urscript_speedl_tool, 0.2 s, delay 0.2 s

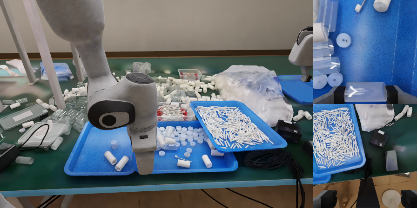R 445 196 457, 0 100 -3, 100 0 -8, 78. L -42 464 431, -1 100 3, 14 3 -99, 47. Camera 498, 0 52 86, 100 0 0

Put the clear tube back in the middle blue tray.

speedl(in_tool([0.000, 0.000, 0.000, 0.00, 0.00, 0.00]), a=5) # right
rq_move(0) # right
speedl(in_tool([0.002, 0.000, -0.001, 0.00, 0.00, 0.00]), a=5) # left
rq_move(108) # left
